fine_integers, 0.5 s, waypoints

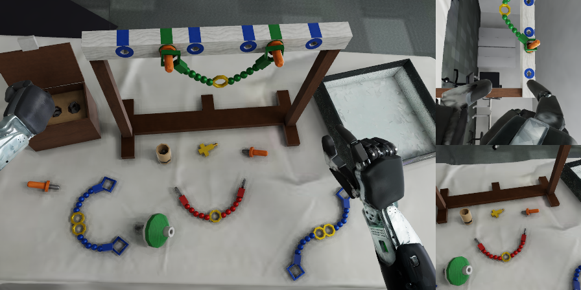R 393 -224 266, 82 57 9, -10 0 99, 44, tips 10 9 127, 9 81 144, -2 35 87, -18 32 83, -36 29 82. L 521 353 119, 61 49 -63, 69 -72 11, 20, tips -8 12 126, -5 64 143, 4 34 85, 21 31 80, 37 31 78. Camera 154 1 757, 40 -7 -91, -1 -100 7
39281,-22426,26620,7619,15691,16624,4441,967,851,12679,889,8113,14356,-191,3547,8652,-1843,3177,8327,-3580,2946,8193,52129,35261,11920,-24290,-10518,-12193,2004,-757,1171,12635,-457,6393,14323,441,3354,8463,2064,3112,8045,3708,3115,7771

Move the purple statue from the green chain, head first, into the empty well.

39281,-22439,26611,7621,15692,16624,4202,972,770,12675,891,8161,14354,-191,3546,8652,-1843,3177,8327,-3580,2946,8191,52118,35219,11220,-24310,-10474,-12187,0,-755,1139,12636,-461,6431,14332,440,3355,8460,2064,3112,8045,3707,3116,7769
